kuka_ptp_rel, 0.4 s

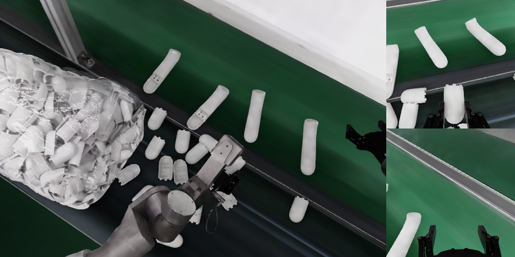R joints -6 32 19 -100 16 43 23, 502 -433 99, 82 7 -57, 9 -100 0, 70. L joints -25 15 57 -105 -47 55 26, 419 -103 79, 52 -53 -67, -72 -70 0, 32. Camera 100 -5 1086, 39 -2 -92, -4 -100 0

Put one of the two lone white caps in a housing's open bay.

L: PTP_REL {A1 -5.01, A2 4.78, A3 -0.70, A4 2.51, A5 -4.38, A6 -2.43, A7 -3.18}
L: GRIP(21.6)
